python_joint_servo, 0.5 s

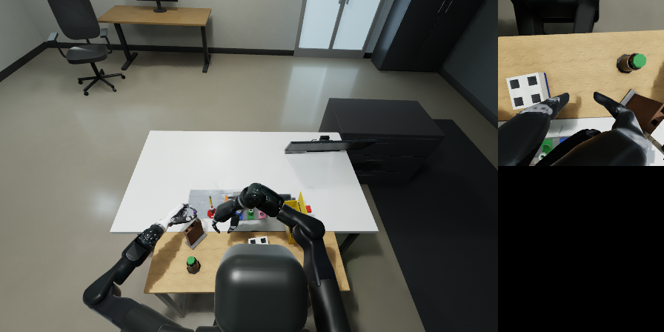R joints -91 -13 58 31 11 -19 58, 383 129 247, -31 -1 -95, -1 100 0, 29, tips 5 97 177, 6 145 193, -8 97 125, -27 96 127, -46 98 126. L joints -40 67 -42 1 -50 5 -2, 484 265 209, 12 -99 -1, 99 12 -2, 10, tips 36 103 155, 39 140 164, 39 104 106, 57 107 99, 74 111 95. Camera -47 37 1144, 66 0 -75, 3 -100 3
right.servo_j([-1.586, -0.222, 1.004, 0.533, 0.194, -0.340, 1.012])
right.gripper.move(0.029)
right.move_thumb(0.005, 0.097, 0.177)
right.move_index(0.006, 0.145, 0.193)
right.move_middle(-0.008, 0.097, 0.125)
right.move_ring(-0.027, 0.096, 0.127)
right.move_little(-0.046, 0.098, 0.126)
left.servo_j([-0.702, 1.169, -0.741, 0.024, -0.873, 0.091, -0.041])
left.gripper.move(0.010)
left.move_thumb(0.036, 0.103, 0.155)
left.move_index(0.039, 0.140, 0.164)
left.move_middle(0.039, 0.104, 0.106)
left.move_ring(0.057, 0.107, 0.099)
left.move_little(0.074, 0.111, 0.095)

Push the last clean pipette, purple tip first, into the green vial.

right.servo_j([-1.590, -0.205, 1.048, 0.565, 0.237, -0.358, 0.995])
right.gripper.move(0.035)
left.servo_j([-0.835, 1.268, -0.690, -0.068, -0.997, 0.254, -0.056])
left.gripper.move(0.001)
left.move_middle(0.038, 0.104, 0.105)
